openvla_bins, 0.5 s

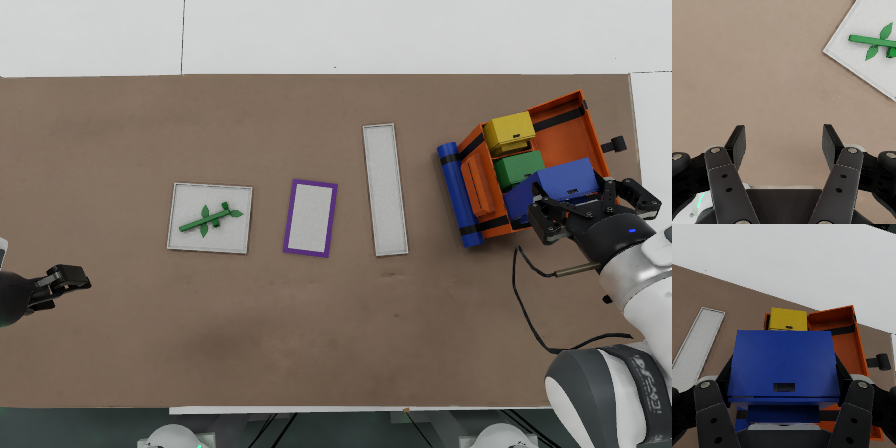R 337 -64 547, -7 -67 74, 95 -26 -15, 73. L -442 113 602, 1 12 99, 88 -48 5, 64. Camera 870, -1 -12 -99

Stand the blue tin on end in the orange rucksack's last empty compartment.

148 134 166 122 103 131 97 128 128 128 128 128 128 187
